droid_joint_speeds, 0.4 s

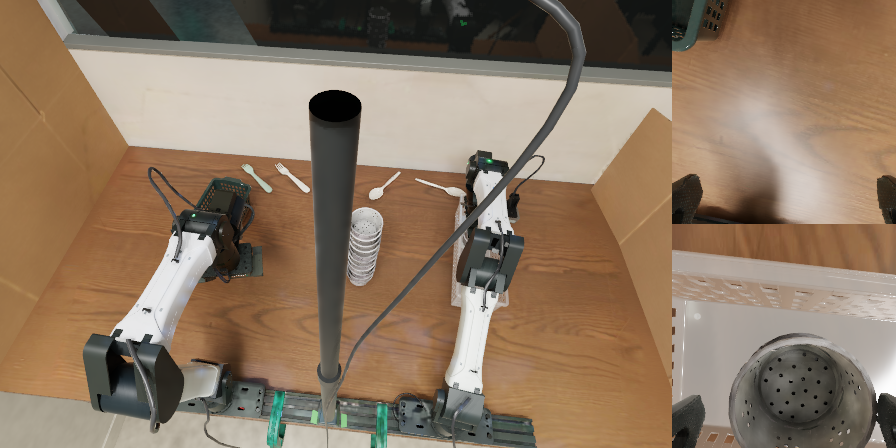R joints -6 152 145 -81 19 83, 497 -376 71, 0 -33 -94, -100 2 0, 91. L joints -5 75 66 -72 -3 -17, 239 244 177, 15 5 -99, 23 -97 -1, 92. Camera -112 -8 930, 56 4 -83, 9 -100 2

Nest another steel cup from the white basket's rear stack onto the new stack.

[0.00, -0.03, -0.10, 0.07, 0.01, 0.00, 0.06, 0.00, 0.00, 0.00, 0.00, 0.00, 0.00, 0.00]
